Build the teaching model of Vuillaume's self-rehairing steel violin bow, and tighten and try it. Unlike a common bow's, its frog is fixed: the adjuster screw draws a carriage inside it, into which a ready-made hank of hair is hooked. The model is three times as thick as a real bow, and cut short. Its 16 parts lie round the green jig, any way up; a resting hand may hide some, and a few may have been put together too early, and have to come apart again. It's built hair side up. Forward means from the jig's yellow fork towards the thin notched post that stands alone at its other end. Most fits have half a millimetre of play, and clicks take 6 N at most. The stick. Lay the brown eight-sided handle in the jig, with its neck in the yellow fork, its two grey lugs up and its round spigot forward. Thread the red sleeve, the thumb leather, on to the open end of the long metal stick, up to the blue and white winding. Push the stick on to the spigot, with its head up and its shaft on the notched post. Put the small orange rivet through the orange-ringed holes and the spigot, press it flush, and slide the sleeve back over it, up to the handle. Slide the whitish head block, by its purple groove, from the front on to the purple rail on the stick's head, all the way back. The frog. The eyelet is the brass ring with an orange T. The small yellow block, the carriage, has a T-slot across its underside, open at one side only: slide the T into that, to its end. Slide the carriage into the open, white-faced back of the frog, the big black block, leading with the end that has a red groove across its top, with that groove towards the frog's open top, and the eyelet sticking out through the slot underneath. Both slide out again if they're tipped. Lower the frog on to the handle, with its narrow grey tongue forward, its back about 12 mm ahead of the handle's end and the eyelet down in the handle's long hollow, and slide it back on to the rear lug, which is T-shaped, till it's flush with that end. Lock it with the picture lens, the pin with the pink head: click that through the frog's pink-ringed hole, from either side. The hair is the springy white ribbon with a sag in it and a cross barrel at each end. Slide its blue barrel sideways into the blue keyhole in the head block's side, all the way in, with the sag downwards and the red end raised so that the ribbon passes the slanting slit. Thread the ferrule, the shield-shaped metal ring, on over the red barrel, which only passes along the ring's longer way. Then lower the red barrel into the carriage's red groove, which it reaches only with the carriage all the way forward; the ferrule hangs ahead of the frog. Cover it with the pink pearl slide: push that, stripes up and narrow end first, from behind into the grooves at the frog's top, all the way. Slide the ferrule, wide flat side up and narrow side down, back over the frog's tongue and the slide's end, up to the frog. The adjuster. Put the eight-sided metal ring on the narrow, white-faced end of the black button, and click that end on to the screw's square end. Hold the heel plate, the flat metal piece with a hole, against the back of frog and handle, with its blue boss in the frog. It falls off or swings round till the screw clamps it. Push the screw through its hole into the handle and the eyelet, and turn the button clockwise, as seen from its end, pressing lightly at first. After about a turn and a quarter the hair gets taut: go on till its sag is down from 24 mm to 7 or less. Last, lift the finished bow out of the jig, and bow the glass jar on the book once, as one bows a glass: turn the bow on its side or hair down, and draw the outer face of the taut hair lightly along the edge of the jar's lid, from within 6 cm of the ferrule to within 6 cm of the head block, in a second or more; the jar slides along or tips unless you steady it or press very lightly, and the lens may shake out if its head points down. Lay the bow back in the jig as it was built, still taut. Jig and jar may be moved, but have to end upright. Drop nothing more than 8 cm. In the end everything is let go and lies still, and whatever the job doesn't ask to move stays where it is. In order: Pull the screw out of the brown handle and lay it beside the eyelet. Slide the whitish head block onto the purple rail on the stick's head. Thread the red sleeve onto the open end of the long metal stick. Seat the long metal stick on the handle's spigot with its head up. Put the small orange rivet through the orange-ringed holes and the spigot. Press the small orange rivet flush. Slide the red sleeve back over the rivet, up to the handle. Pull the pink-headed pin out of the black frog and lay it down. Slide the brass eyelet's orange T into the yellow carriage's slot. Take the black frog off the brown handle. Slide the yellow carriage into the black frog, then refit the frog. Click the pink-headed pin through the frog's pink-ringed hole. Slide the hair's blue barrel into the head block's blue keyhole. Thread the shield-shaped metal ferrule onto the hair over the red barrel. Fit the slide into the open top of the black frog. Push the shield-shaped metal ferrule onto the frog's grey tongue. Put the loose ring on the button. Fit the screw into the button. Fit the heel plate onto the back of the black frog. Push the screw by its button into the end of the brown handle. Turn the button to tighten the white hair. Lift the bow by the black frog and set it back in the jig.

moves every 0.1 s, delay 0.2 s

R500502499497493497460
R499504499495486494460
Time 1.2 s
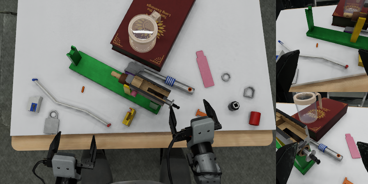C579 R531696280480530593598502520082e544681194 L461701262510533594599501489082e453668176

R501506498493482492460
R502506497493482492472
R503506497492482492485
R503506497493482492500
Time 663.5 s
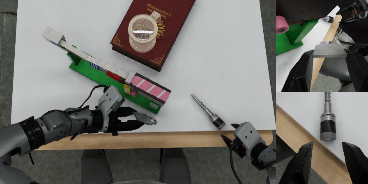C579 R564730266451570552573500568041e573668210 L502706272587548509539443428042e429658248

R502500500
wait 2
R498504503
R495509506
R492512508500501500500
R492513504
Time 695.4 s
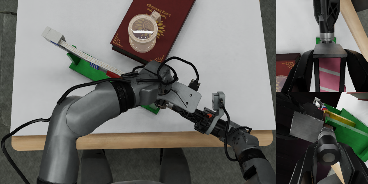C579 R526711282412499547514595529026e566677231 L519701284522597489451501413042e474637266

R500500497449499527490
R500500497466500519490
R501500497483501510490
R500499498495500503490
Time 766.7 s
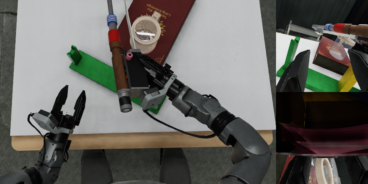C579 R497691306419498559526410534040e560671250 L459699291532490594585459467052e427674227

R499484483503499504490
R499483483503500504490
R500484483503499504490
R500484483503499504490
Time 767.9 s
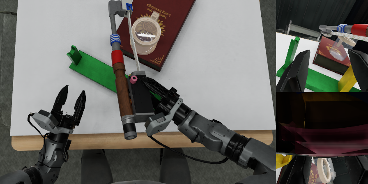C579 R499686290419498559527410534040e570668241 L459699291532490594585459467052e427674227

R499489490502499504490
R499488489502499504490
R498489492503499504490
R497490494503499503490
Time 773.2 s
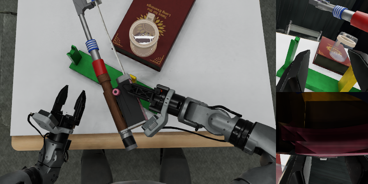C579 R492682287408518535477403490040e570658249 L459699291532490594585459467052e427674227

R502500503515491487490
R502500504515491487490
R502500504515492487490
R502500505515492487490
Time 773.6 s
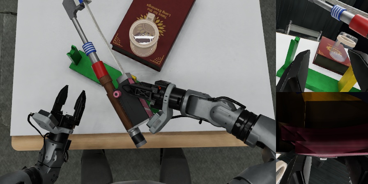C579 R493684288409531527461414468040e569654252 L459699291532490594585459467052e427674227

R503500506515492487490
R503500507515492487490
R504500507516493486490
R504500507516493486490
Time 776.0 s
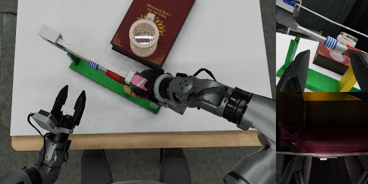C579 R499692293440575529454497411040e563642260 L459699291532490594585459467052e427674227

R497492506504501502490
R496492506504500502490
R496492507503500502490
R497493507503501502490
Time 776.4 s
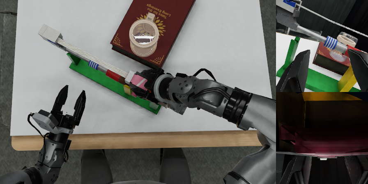C579 R499692293440575529454498411040e563642260 L459699291532490594585459467052e427674227

R497493507503501502490
R498493507504501502490
R498493507504501502490
R497493507504501502490
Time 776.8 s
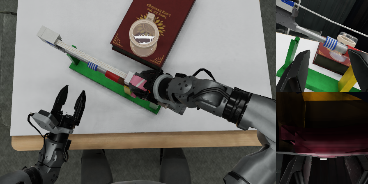C579 R499692293440575528454497411040e563643260 L459699291532490594585459467052e427674227

R498496509505502502490
R498499510505502503490
R497500510505501503490
R497500510505501503490
R497500511506501503490
R497501511506501503490
R497498509505501503490
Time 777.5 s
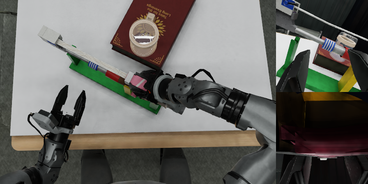C579 R499695293440574530454498411040e563644260 L459699291532490594585459467052e427674227

R497495508504501502490
R497493507504501502490
R497493507504501502490
R497493507504501502490
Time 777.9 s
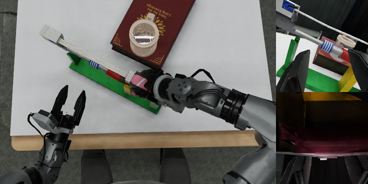C579 R499696294440573531454499411040e563645260 L459699291532490594585459467052e427674227

R497493507504501502490
R497493507504501503490
R496493507504501503490
R496493507504501503490
R497493507504501502490
R497493507504501502490
R497493507504501502490
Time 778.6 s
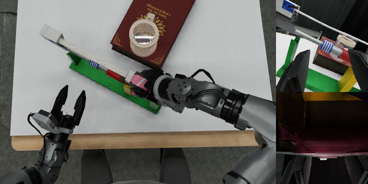C579 R499696294440573532453500412040e563645260 L459699291532490594585459467052e427674227

R497493506503501502490
R497493506503500502490
R497492506503500502490
R497492507504501502490
R496492507504501502490
R496492507504501502490
R496492507504500502490
R497492507504500502490
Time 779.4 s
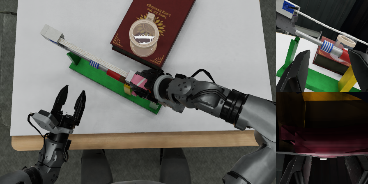C579 R499697294440574531453500412040e563645260 L459699291532490594585459467052e427674227

R497492507504501503490
R497492507504501503490
R497492507504501503490
R497492507504501502490
R497493507504501502490
R497493507504501502490
R497493507504501503490
R497494508504501503490
R496494508505501503490
R496494509505501503490
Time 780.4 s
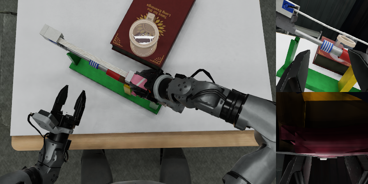C579 R499697294440573531453499411040e562646260 L459699291532490594585459467052e427674227

R497494508505501502490
R497494508504501502490
R497494507504501502490
R497493507504501503490
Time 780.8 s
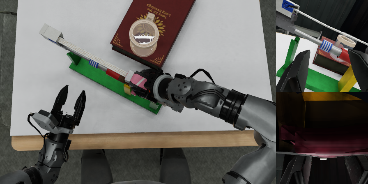C579 R499697295439573532454500411040e562646260 L459699291532490594585459467052e427674227

R497493507504501503490
R497493507504501503490
R497493507504501502490
R497493507504501502490
R497493507504501502490
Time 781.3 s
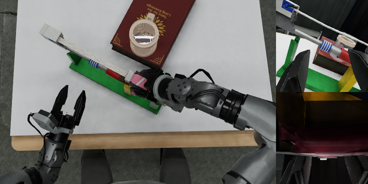C579 R499697295439573532453500412040e562646260 L459699291532490594585459467052e427674227

R497495507504501502490
R497498507504501502490
R497497507504501502490
R498495508504501503490
R497494508504501503490
R497493508504501503490
R497493507504501502490
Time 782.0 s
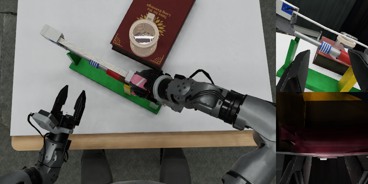C579 R499698295439572533453501412040e562647260 L459699291532490594585459467052e427674227

R497493506504501502490
R497493507503501502490
R497493506503500502490
R497495506503500502490
R498496507504501502490
R498496507504501502490
R498495507504501502490
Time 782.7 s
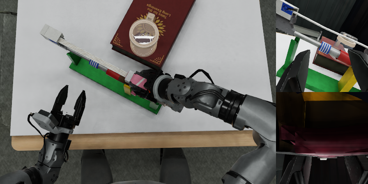C579 R499698295439573532454500411040e562647260 L459699291532490594585459467052e427674227

R498494507504501502490
R498494507504501502490
R498494507504501502490
R498494507504501502490
R498494507504501502490
R498494507504501502490
R498494507504501502490
R498494506503501502490
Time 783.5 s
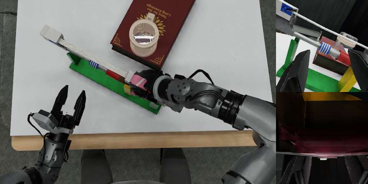C579 R499699295439572532454500411040e562647260 L459699291532490594585459467052e427674227

R498495505503501501490
R498497505503501501490
R499498505503501501490
R499498505503501501490
R498497505
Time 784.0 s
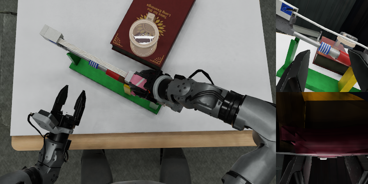C579 R499699295439572533454501411040e562647260 L459699291532490594585459467052e427674227

R498497504
R498496504
R498496505
R498496505
R498496505
R498496505
R499497503
R500498502
R500498502
R500498503
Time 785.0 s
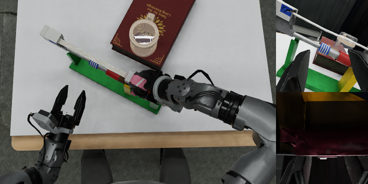C579 R499699295438572533454501411040e562648260 L459699291532490594585459467052e427674227

R500498503
R500498504
R500497503
R500497504
R500498503
R500498503
R500500504
R500503503501501500490
R500506503
R500504503
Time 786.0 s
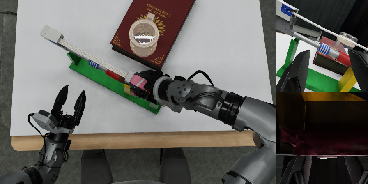C579 R499700295438571533454502411040e562648260 L459699291532490594585459467052e427674227

R500501502
R500500502
R500500502
R500500502
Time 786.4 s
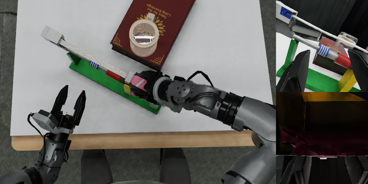C579 R499701295438571533454501411040e562649260 L459699291532490594585459467052e427674227

R500500502
R500500502
R500500502
R501503500499500499490
R501505498
R502506497498500499490
R503507496498500498490
R504508494497500498490
R504510493496500498490e498495502
R504509494497500498490e498495502
R505510495496501498490
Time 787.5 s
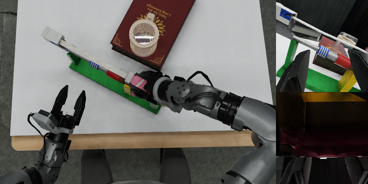C579 R499701295438571533454501411040e562649260 L459699291532490594585459467052e427674227

R505509495496501498490
R505509495497500497490
R504509494497500497490
R504509494497500497490
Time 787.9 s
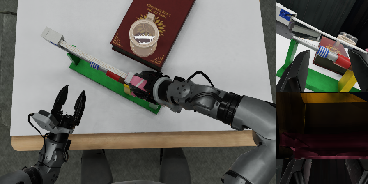C579 R499701295438571533454501411040e562647261 L459699291532490594585459467052e427674227

R505509495497500497490
R505509495497501497490
R505509495496501497490
R505509495497501497490
R505509495497500497490
R505509495497500497490
R505509495497500497490
R505509495496500497490
R505509495496500498490
R505509494496500498490
R504509494497500497490
R504509494497501497490
R505509495497501497490
R505509495497501497490
R505509495497500497490
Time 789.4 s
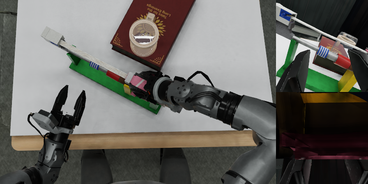C579 R499701295438571533454501411040e562647261 L459699291532490594585459467052e427674227

R505509495497500497490
R505509495497500497490
R505509495496501498490
R505509495496501497490
R505509495496500497514
R505509494497500497505
R504509494497500497500
R504509494497500498500
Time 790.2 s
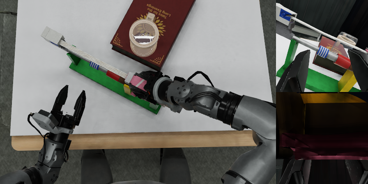C579 R499701295438571533454501411047e562647261 L459699291532490594585459467052e427674227

R504509495497500498500
R504509494496500498500
R504509495496500497500
R505501494496500497500
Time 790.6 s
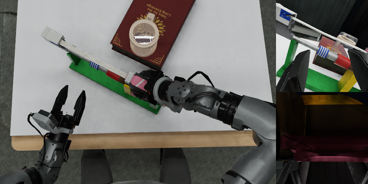C579 R499701295438571534453501412045e562647261 L459699291532490594585459467052e427674227

R506494493497500497500
R507488492496500497500
R505487491496500498500
R509489489496500498500
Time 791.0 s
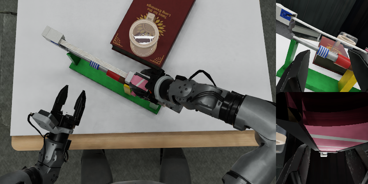C579 R500698295439571534453502412045e563645260 L459699291532490594585459467052e427674227

R513492488496500498500
R513494487496499498500
R510497487496499498500
R508499488496499498500
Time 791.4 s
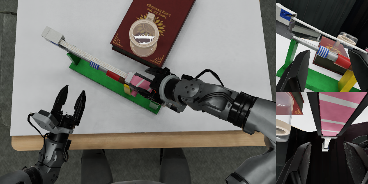C579 R503692294439571535452502412045e566641258 L459699291532490594585459467052e427674227

R508501490496499498500
R508501491496500497500
R508501491496500497500
R508501491496500498500
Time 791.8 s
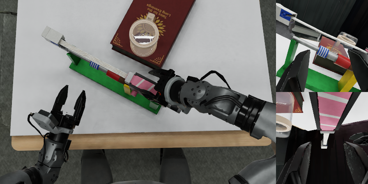C579 R505689292438571535453502412045e568639255 L459699291532490594585459467052e427674227

R508503492496500498500
R505505493496500498500
R504506493496500498500
R503507494496500497500
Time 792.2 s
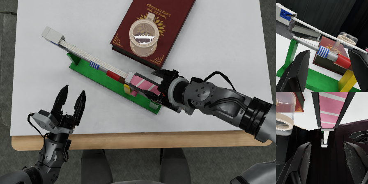C579 R506687292439571535453502412045e569637254 L459699291532490594585459467052e427674227

R503507494496500497500
R504508495496500498500
R504508495496500498500
R504508495496500498500
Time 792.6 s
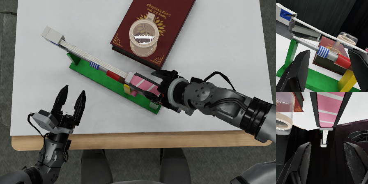C579 R506687291439571534453502412045e569637254 L459699291532490594585459467052e427674227

R504508495496500498500
R504508495496500498500
R504508495496500497500
R504508495496501497500
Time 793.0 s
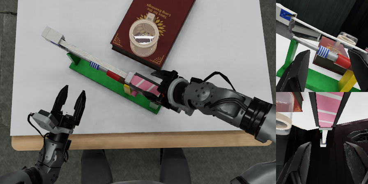C579 R506687291438571534454502411045e569637254 L459699291532490594585459467052e427674227

R504508495496501497500
R504508495496500498500
R504508495496500498500
R504508495496500498500
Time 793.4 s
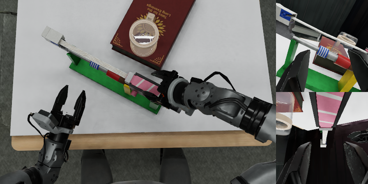C579 R506687291438571534453502412045e569637254 L459699291532490594585459467052e427674227

R504508495496500498500
R504508495496500498500
R504508496496501498500
R504508496496501498500
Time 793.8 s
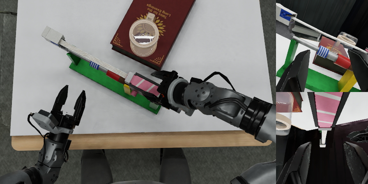C579 R506687291438571533454501411045e569637254 L459699291532490594585459467052e427674227

R504508496497501498500
R504508496497501497500
R504508495497500497500
R505509495496500497500
R505508495496500498500
R505508495496500498500
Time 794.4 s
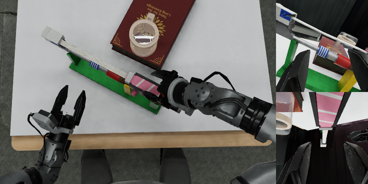C579 R506687291438571534453502412045e569637254 L459699291532490594585459467052e427674227

R504508495496501498500
R504508495496501497500
R504508495496501497500
R504509495496500497500
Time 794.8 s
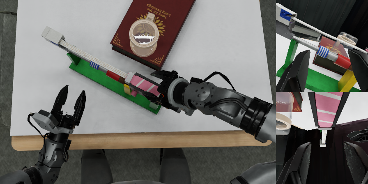C579 R506687291438571534454502411045e569637254 L459699291532490594585459467052e427674227

R504508495496500498500
R504508495496500498500
R504508495496500498500
R504508496496500498500
R504508495496500498500
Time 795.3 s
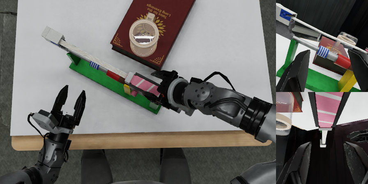C579 R506687291438571533454502411045e569637254 L459699291532490594585459467052e427674227

R504508496497501498500
R505508496497501498500
R505508495496501498500
R505509495496501497500
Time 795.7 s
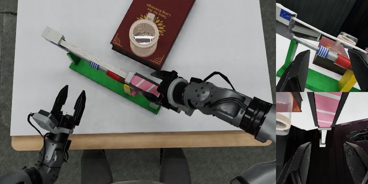C579 R506687291438571533454501411045e569637254 L459699291532490594585459467052e427674227

R505509495496501497500
R505509495496500497500
R504508495496500497500
R504508495496500497500
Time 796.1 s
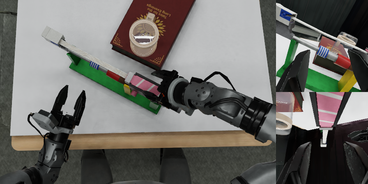C579 R506687291438571534453502412045e568637254 L459699291532490594585459467052e427674227

R497510499493501491500
R491512504491501485500
R488514507488502481500
R494516509487504479500
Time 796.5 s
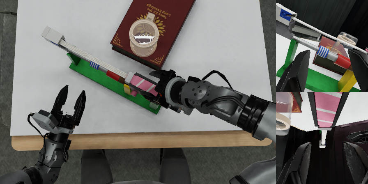C579 R502687292442575531456502410045e564636257 L459699291532490594585459467052e427674227

R502514505490504485500
R505514505490505486500
R502512504491504486500
R498511504491503486500
